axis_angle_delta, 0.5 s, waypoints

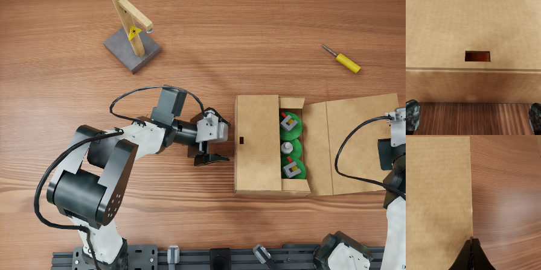R 261 -416 125, 63 -36 -68, -4 -90 44, 2. L 285 -17 45, -6 -86 -50, -100 6 1, 80. Camera 20 2 890, 32 4 -95, -1 -100 -5

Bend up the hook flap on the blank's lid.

right position: -0.3 -0.4 -0.2; rotation: -0.75 0.47 -0.47 2.1; gripper: 4.2
left position: -0.1 -0.6 0.1; gripper: 8.0
